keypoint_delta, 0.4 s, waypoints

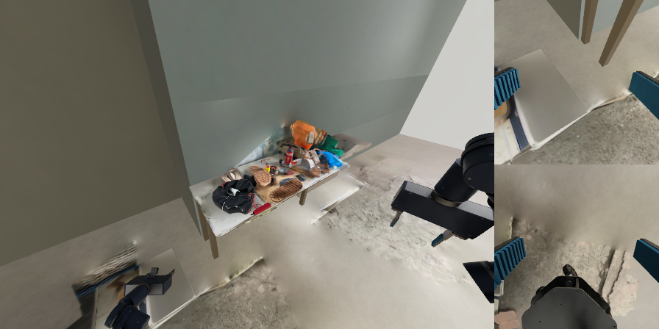R 504 442 326, 12 98 12, 72 0 -69, 92. L -414 894 426, 0 68 74, 100 -3 2, 91. Base. Camera 758, 0 53 85, 100 0 0

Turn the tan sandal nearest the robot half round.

R500500500500499500500500500 L500500500500500500500500500 B518492517
